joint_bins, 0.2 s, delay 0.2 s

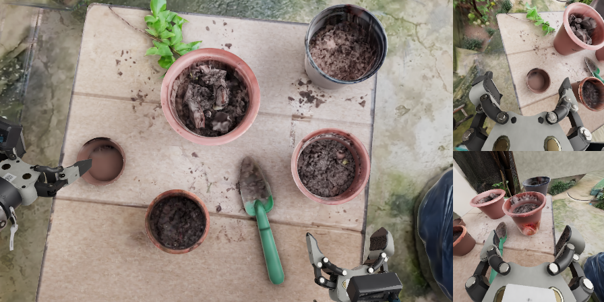R joints -125 -72 76 -109 -77 4 -23, 304 -165 113, 97 22 -10, 20 -97 -14, 120. L joints 105 -82 -114 -112 56 -33 -48, 372 321 118, 74 -33 -59, -25 -94 21, 120. Camera 294 41 891, 14 0 -99, 14 -99 1

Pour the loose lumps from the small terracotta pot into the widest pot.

128 128 128 128 128 128 128 255 128 128 128 128 128 128 128 254
